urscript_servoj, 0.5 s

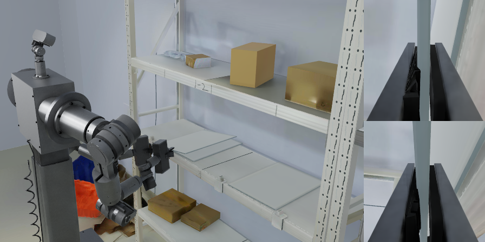R joints 109 -99 -91 -66 50 5 15, 654 -41 42, 88 46 -7, 1 -16 -99, 4. L joints 64 96 -37 -50 85 57 -25, 655 69 24, 99 -14 3, 1 -16 -99, 4. Torso joints 68. Base. Camera -504 -1735 961, 55 76 -34, 81 -59 0
servoj([1.8996, -1.7357, -1.5936, -1.1515, 0.8803, 0.0922, 0.2701]) # right
rq_move(243) # right
servoj([1.1231, 1.6672, -0.6424, -0.8812, 1.4909, 0.9942, -0.4307]) # left
rq_move(243) # left
set_torso([0.068])
set_base([0.000, 0.000, 0.0000])

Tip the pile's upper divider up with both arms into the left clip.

servoj([1.8938, -1.9080, -1.3714, -1.2640, 0.5835, 0.2695, 0.1968]) # right
rq_move(255) # right
servoj([1.1138, 1.6676, -0.6423, -0.8848, 1.5064, 0.9969, -0.5679]) # left
rq_move(255) # left
set_base([0.000, 0.000, -0.0003])
